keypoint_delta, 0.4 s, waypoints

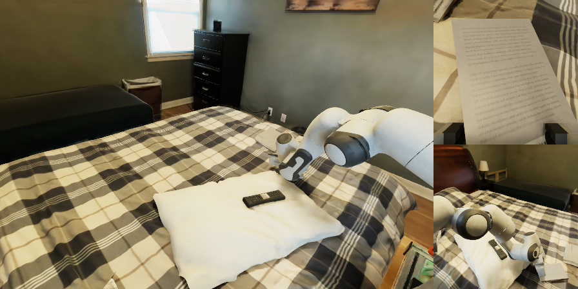R 441 696 939, 38 86 35, 86 -18 -48, 71. Camera 753, 3 51 86, 100 -5 0

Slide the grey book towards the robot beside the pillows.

R513503493511499496499498494
